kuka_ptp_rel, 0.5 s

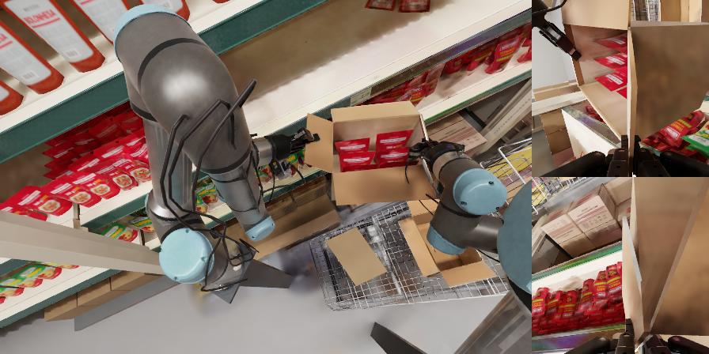R joints 99 -56 130 -213 -81 -10, 573 -69 57, 71 28 -65, -39 92 -4, 6. L joints 61 -58 156 -248 -94 -72, 451 224 110, 73 -47 -50, -25 49 -84, 5. Camera 79 26 771, 27 37 -89, 45 -86 -23

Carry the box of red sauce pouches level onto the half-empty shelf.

R: PTP_REL {A1 -0.85, A2 -2.26, A3 -2.97, A4 5.60, A5 2.77, A6 -2.32}
R: GRIP(0.2)
L: PTP_REL {A1 -1.67, A2 -2.94, A3 0.45, A4 0.33, A5 3.32, A6 -3.73}
L: GRIP(0.0)
